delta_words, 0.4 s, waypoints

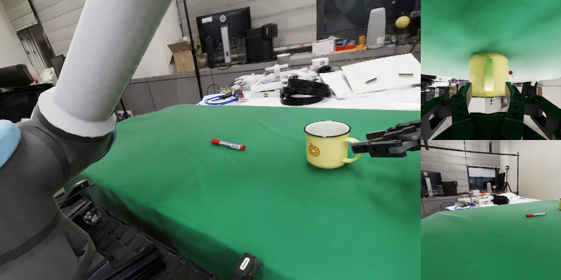R 275 237 418, -47 42 77, -85 0 -52, 48. Camera 314, -7 39 92, 99 17 0

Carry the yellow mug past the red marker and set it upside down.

R left 7 down 19 away 10 tipaway 4 tipleft 3 close 1
